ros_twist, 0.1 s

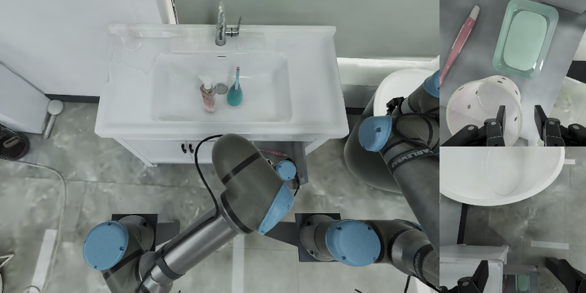R 338 -539 161, 1 -29 -96, -100 -4 0, 88. L 270 -227 -305, 10 -1 -100, -94 -34 -9, 40. Camera 62 37 884, 29 -1 -96, 0 -100 1

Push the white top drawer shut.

right_twist: {linear: {x: 0.000, y: 0.000, z: 0.000}, angular: {x: 0.00, y: 0.00, z: 0.00}}
right_gripper: {position: 0.088}
left_twist: {linear: {x: -0.027, y: 0.001, z: 0.156}, angular: {x: -0.01, y: -0.01, z: 0.03}}
left_gripper: {position: 0.036}
